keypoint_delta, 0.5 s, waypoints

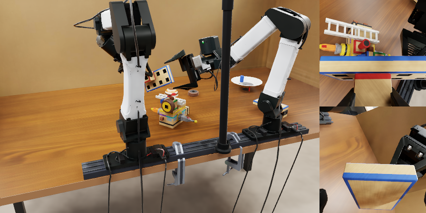R 43 306 981, -88 13 -45, -31 -88 36, 95. L -49 306 980, 66 70 28, 72 -48 -50, 31. Camera 517, 0 40 92, 100 1 0

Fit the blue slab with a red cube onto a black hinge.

R483502497498505504495499513 L500500500478515516523485485
